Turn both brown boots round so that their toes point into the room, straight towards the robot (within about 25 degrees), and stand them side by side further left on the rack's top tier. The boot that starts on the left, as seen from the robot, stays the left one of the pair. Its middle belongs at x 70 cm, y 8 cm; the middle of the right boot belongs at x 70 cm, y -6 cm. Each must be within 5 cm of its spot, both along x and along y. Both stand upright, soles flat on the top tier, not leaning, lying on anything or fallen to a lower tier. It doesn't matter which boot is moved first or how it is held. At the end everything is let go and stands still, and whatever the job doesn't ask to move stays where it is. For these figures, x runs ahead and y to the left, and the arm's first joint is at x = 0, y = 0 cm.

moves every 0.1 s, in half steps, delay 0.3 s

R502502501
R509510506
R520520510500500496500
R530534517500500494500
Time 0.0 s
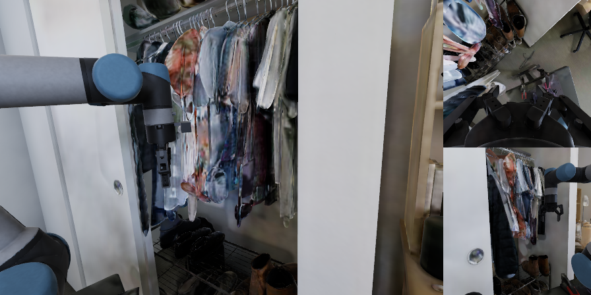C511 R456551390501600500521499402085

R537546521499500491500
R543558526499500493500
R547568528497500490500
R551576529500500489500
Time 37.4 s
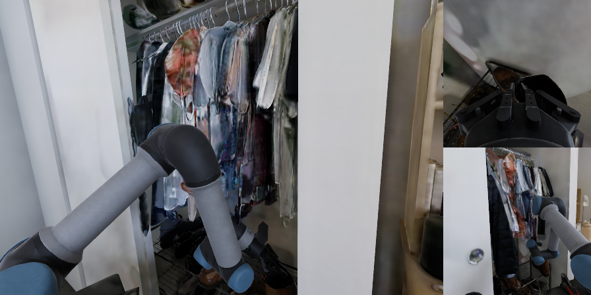C511 R544649414572567483476501403015

R498500499500500500486
hold
hold
hold
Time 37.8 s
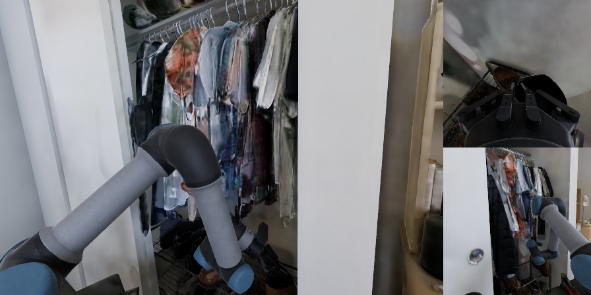C511 R544649414572567483476501403014

hold
R497492501
R494484504
R489470506
R487462512
R492468510
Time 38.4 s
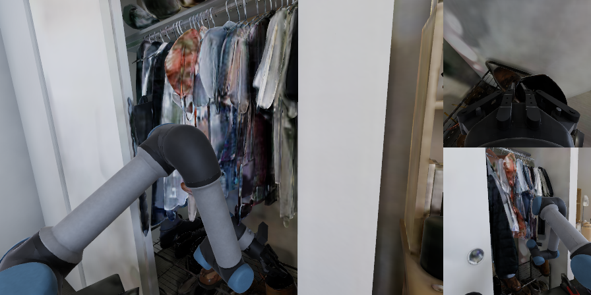C511 R544648414572567483476500403013

R497482507
R503490503
R502490505
R502490505
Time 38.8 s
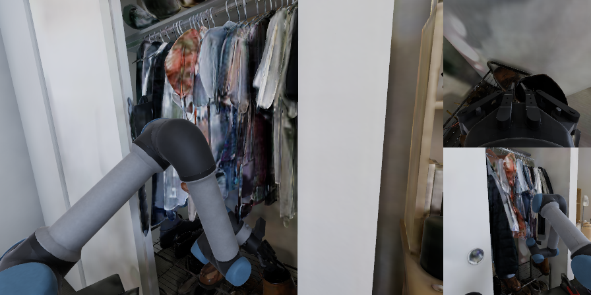C511 R542645415572568482476500403013

R503490503
R503492503
R503494503
R501496503
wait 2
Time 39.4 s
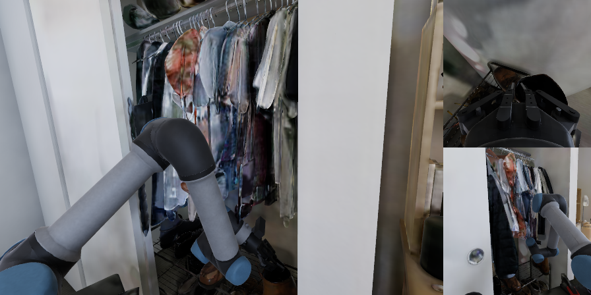C511 R542644415572567483476500403013

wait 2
R488498502500492500490
R478498502500484500490
R469500502500478500490
R469502502500472500490
R468502504500468500490
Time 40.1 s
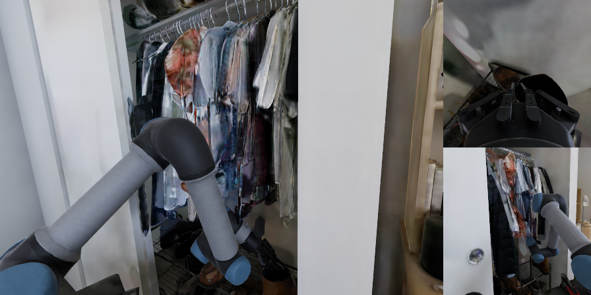C511 R541643415573567485479501402013

R475502503500470500490
R479502504499468502490
R483502504497462501490
R487504505497454501490
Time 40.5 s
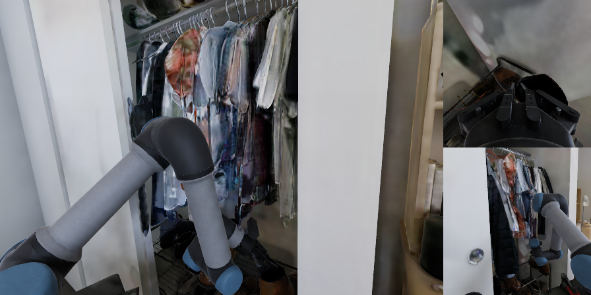C511 R535643416575567498496501400013

R494502509500454500490
R501506509500456500490
R505506509499456502490
R508508507499454502490
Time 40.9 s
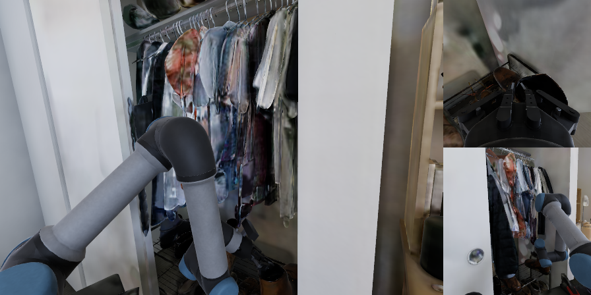C511 R533643418573567515521500402013

R508508507499454502490
R508506507500454500490
R506506507500456500490
R502506501499454502490
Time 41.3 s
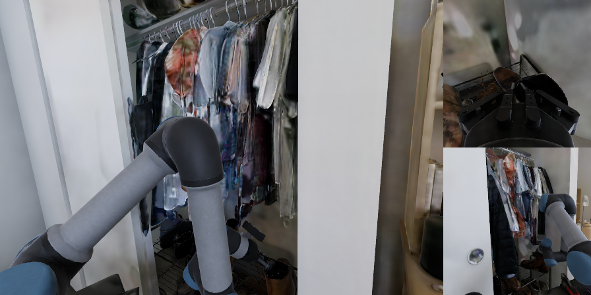C511 R534643420567567533544500410013

R498504499499454502490
R492502493499454502490
R487502490502456501490
R480502485502456501490
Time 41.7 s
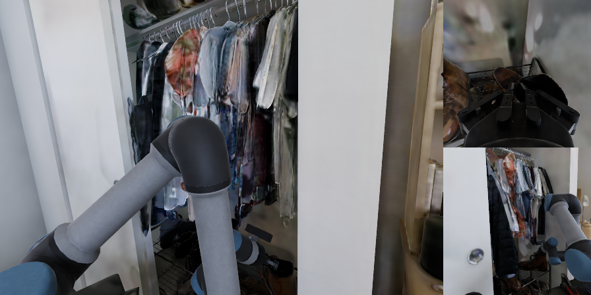C511 R535643421555567550567500426013

R474502483502454501490
R472502480500458500490
R472502480500460500490
R474510483500468500490
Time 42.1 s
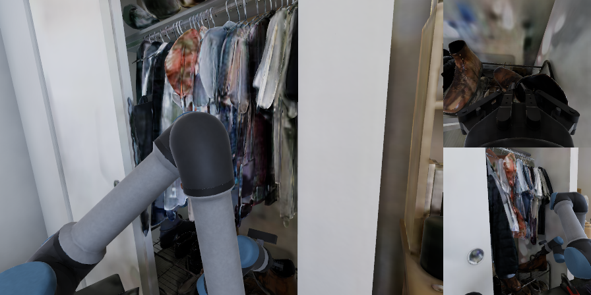C511 R533643420539567564585500448013

R478516485501474503490
R485524490501486503490
R490526494501492503490
R494520498
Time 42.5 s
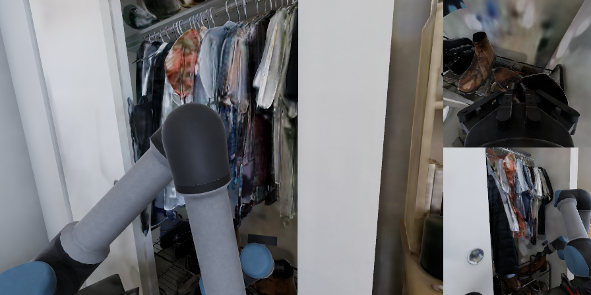C511 R528644416520567571596499473013

R496512498
R498506499
R497504501502500501520
R497504501502500501520
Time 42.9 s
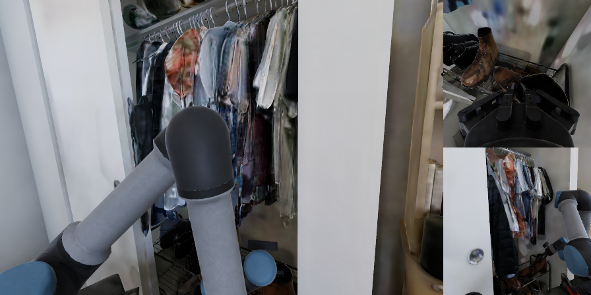C511 R527648415516567572598500478012

R496504500502500501520
R496506498501500503510
R498504499
hold
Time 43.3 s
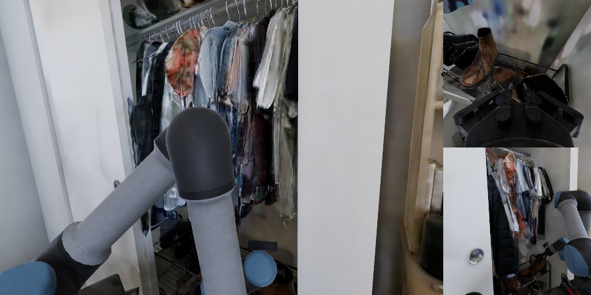C511 R527648415517567572598499478027

hold
hold
hold
hold
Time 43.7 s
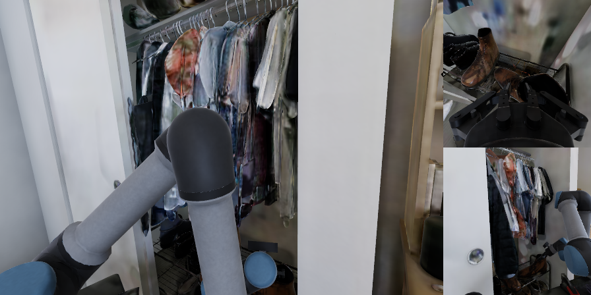C511 R526648415516567573598500478032

hold
R497484490
R496468483
R493450474
R494444472
R498460480
R501480492
R502496501
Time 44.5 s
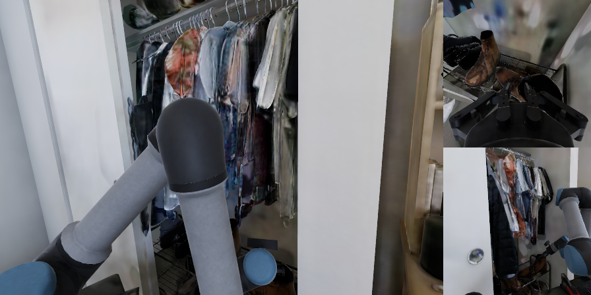C511 R525643412516567573598501478032

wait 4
R510496506500508500500
R521496513500516500500
R529496518499524502500
R523500514499520502500
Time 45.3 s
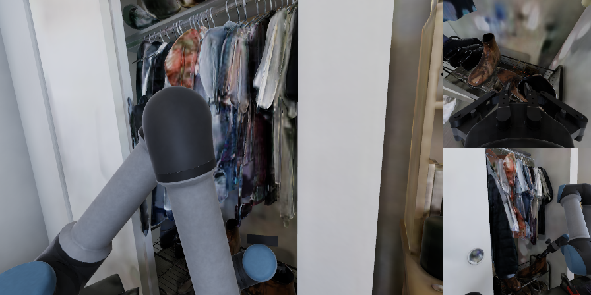C511 R525639411516567573597501477032

R523500514501522503500
R523502514502524501500
R524502516502528501500
R513504510502518501500
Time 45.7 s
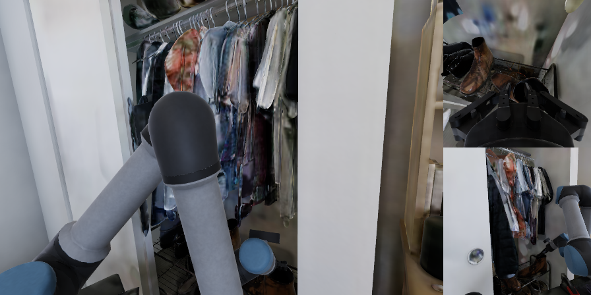C511 R529638413524567570594501467032

R511502509502520501500
R513502510504522502500
R516502513504528502500
R515502510504530500500
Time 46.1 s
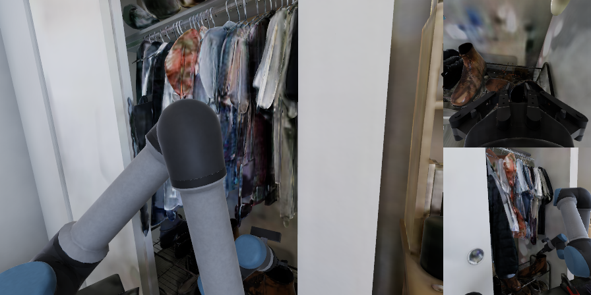C511 R533638415534566567588502453032

R513502510503534497500
R510502508503528499500
R508504507504530500500
R508504507505534498500
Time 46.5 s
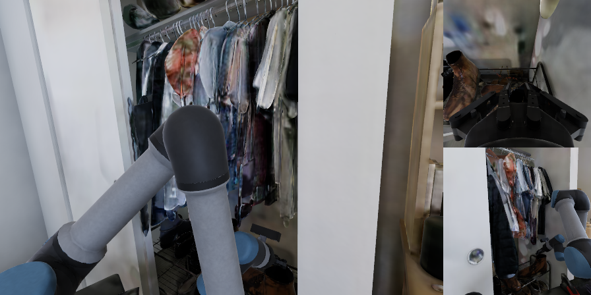C511 R536637417546564561579503438032

R504504506505528498500
R504502506503528497500
R503502503503532499500
R502502505503542497500
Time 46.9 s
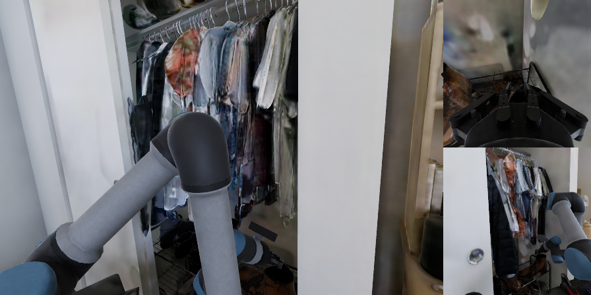C511 R538637418558562553565504424032

R501504503503544497500
R498504504503542497500
R498504504503544497500
R497504503503542499500
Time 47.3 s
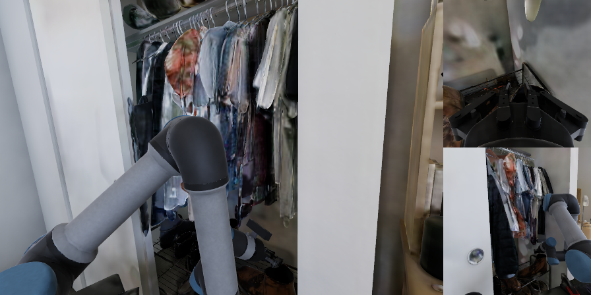C511 R538637419569560540547505412032

R497506503503542499500
R495506502500528500500
R497506503500524500500
R497506501499524502500
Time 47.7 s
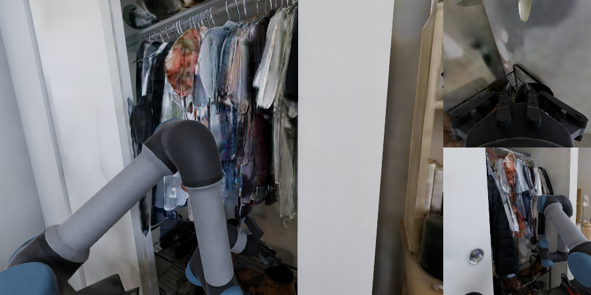C511 R538637420579558522522507403032

R497504503502528501500
R497504503501528503500
R498502504501528503500
R498502504501528503500
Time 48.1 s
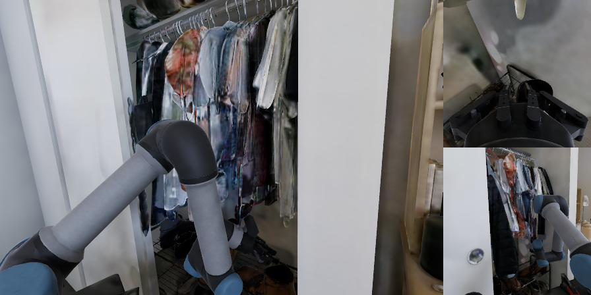C511 R538637420581558508505507400032

R498500504500518500500
R498500504502516501500
R500500504501518503500
R500500504502524505500
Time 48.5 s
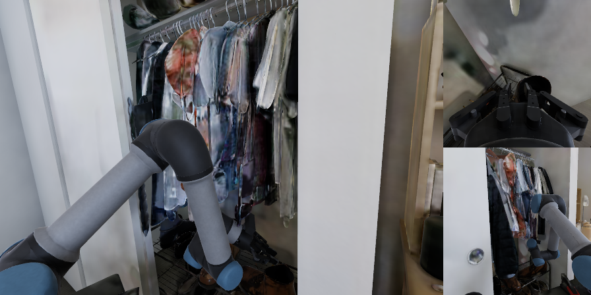C511 R538638420580559495488508401032

R502498505501522503500
R500496504502512501500
R501496503
hold
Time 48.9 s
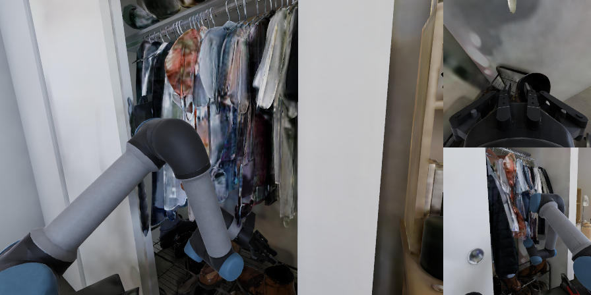C511 R537639421578561486476508403032

hold
hold
R506510496499504497500
R509520493498508495500
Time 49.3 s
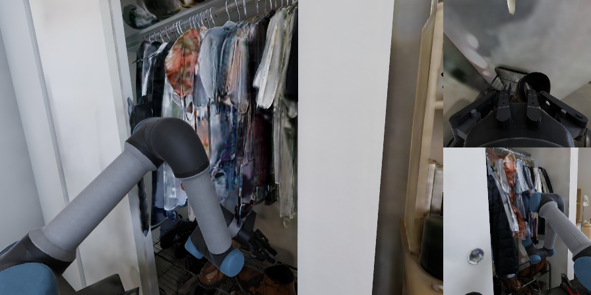C511 R537638421577561483473509404032

R510526491497510492500
R509524493498508495500
R511524494498506495500
R513524495
R509520495499504497500
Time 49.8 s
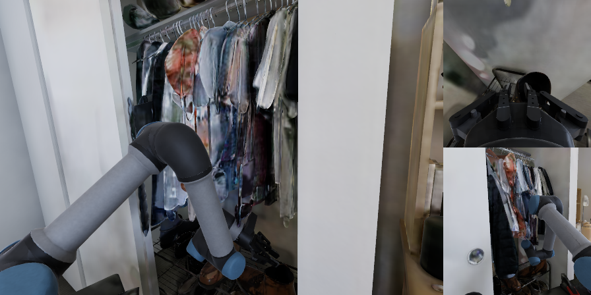C511 R539641420578558479469508405032

R506518496
R506518496499502497500
R509520495
R508516497497502497500
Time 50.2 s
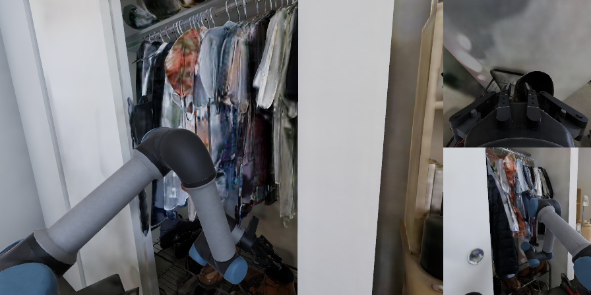C511 R541644420579557477466509406032

R506514496
R506516496
R504516495
R503512497
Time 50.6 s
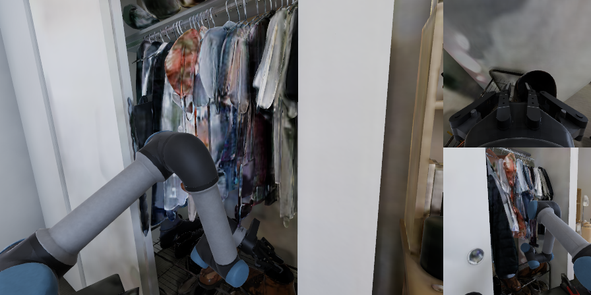C511 R542646419580555476466509406032

R501508498
R501506498500500500468
R501506498500500500468
R501504498500500500470
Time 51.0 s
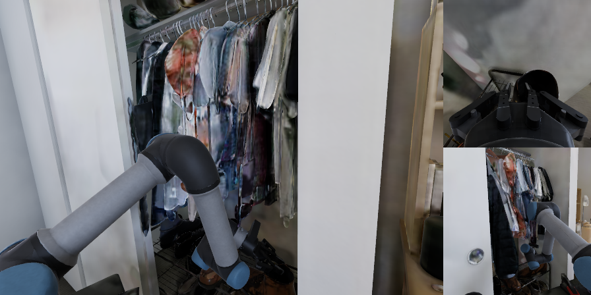C511 R543647419580555475465508407032

R501504498500500500483
R499504497500500500484
R499504497500500500484
hold
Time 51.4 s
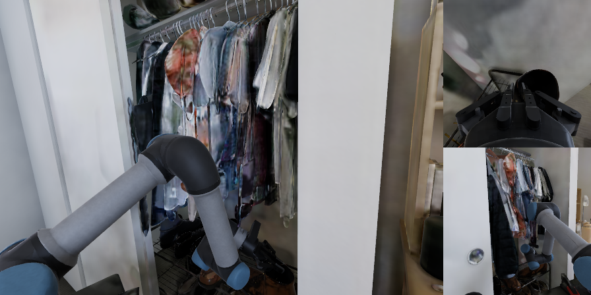C511 R543648419580554475466509407017

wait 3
R499494497
R499488497
R499478497
R500470500
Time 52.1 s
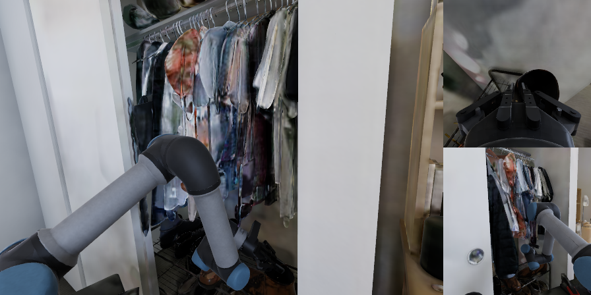C511 R543648419580554476466509407016

R502474501
R502484501
R502492501
R501492503
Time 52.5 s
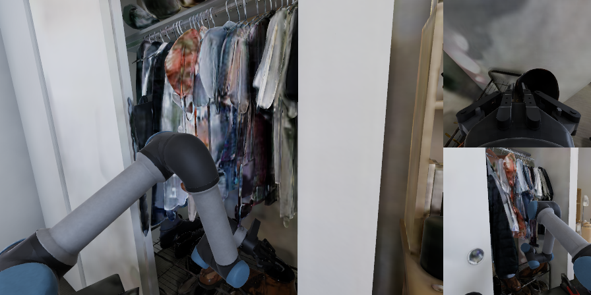C511 R543646419580555475466508406016

R501492503
R501492503
R502492501
R502494501
R500494500
R499496502
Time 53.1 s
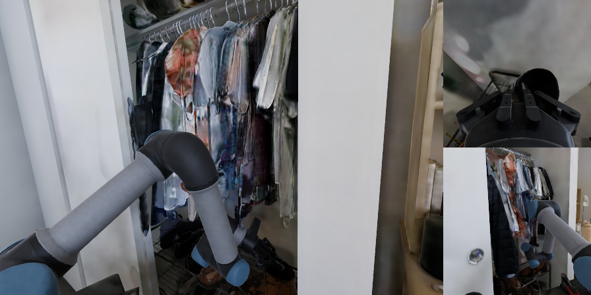C511 R543644419580555475466508406015

hold
hold
hold
hold
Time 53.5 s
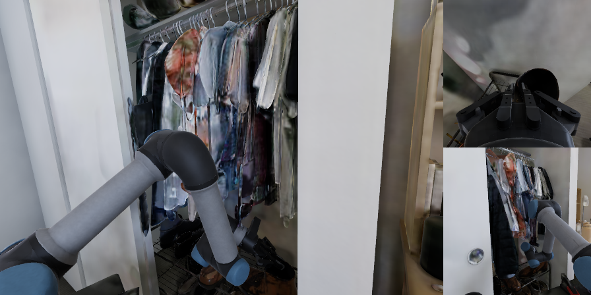C511 R543644419580555475466509407015

R503500508498486499490
R505500515498472499490
R505502519500458500490
R502504520499456502490
R500506522499456502490
R497508523497456501490
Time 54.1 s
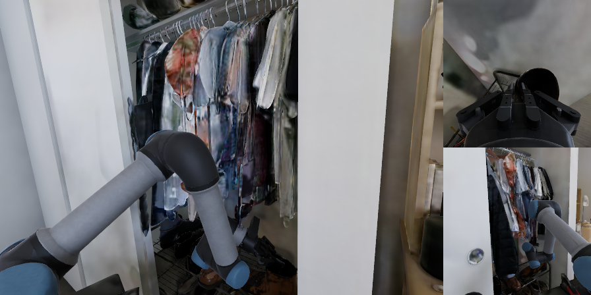C511 R544643421583554484476509403015

R495510524499456502490
R494510526499456502490
R492510529499458502490
R490508530500458500490
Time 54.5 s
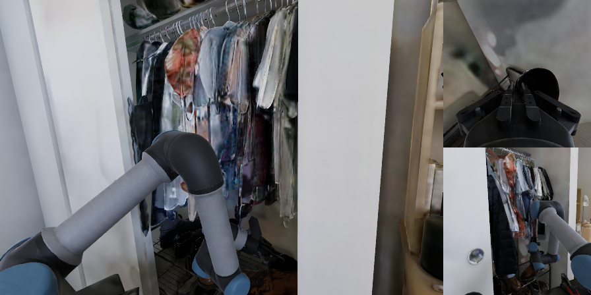C511 R544642425584554508503509400015

R492510520500472500490
R488510519499474502490
R487510521499476502490
R486508524497470501490
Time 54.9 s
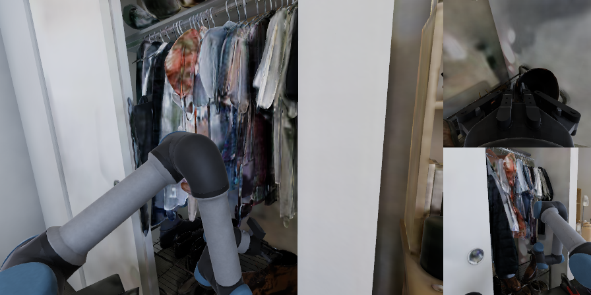C511 R543642431579554529529509405015

R487506527500472500490
R485508526499474502490
R483506530499474502490
R488506519499480502490
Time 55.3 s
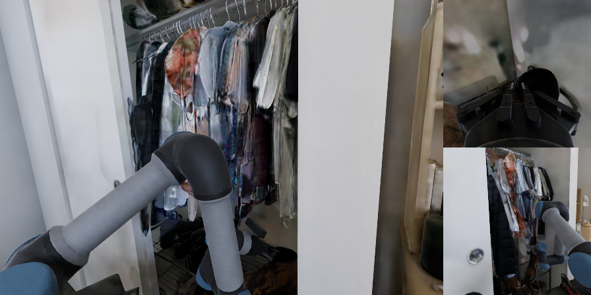C511 R541643436573554541544508411015

R490504520500480500490
R489502521500480500490
R483504530500476500490
R486506524499480502490
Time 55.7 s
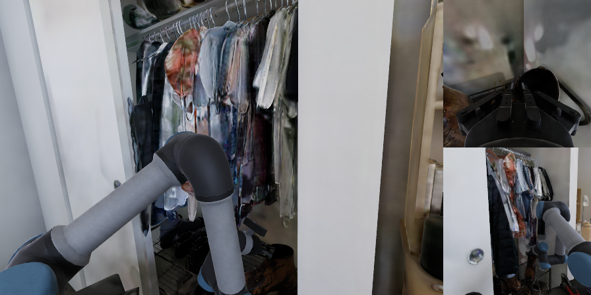C511 R538643440566554552557508418015

R488504525500478500490
R488504525500478500490
R486502529500476500490
R486506524499480502490
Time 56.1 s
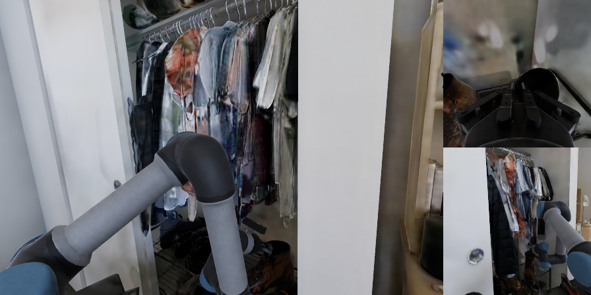C511 R536643445560554559566508426015

R485504526499478502490
R485502526500476500490
R485502531500474500490
R488502525500478500490
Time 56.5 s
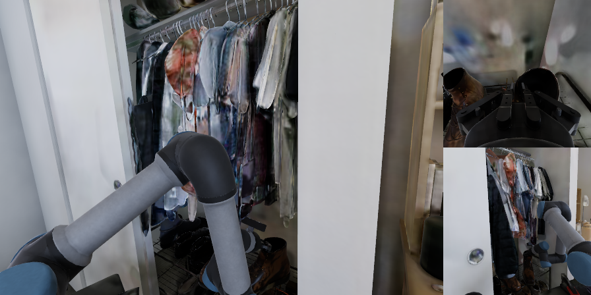C511 R533643450550554567577508436015

R488502525500480500490
R488500525500478500490
R486500529502474501490
R488500525502478501490
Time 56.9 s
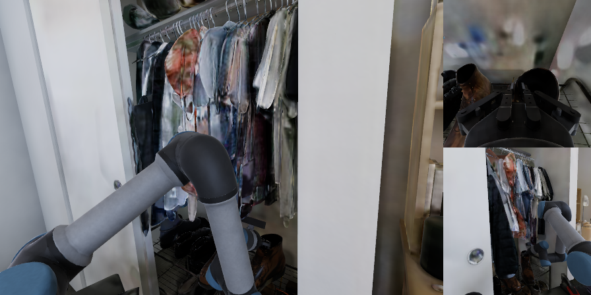C511 R530644455540555574585508448015

R488500525502480501490
R488504525500478500490
R483504530499474502490
R486502523500480500490
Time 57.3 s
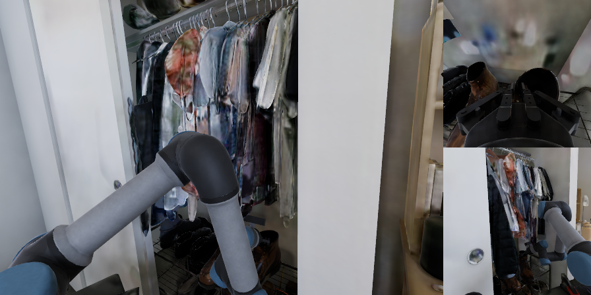C511 R528643459530554579591508460015

R487500521500482500490
R486500524500480500490
R485502526499478502490
R486506524500480500490
